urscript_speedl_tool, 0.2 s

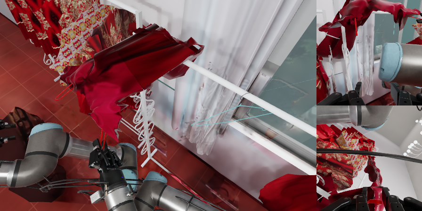R -200 654 273, -43 1 90, -48 -85 -22, 29. L -602 762 371, 87 38 33, 35 0 -94, 54. Camera 2360, 0 83 55, 100 0 0

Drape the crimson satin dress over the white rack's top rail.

speedl(in_tool([0.018, -0.056, -0.012, 0.01, -0.05, -0.12]), a=5) # right
rq_move(254) # right
speedl(in_tool([0.000, 0.000, 0.000, 0.00, 0.00, 0.00]), a=5) # left
rq_move(97) # left
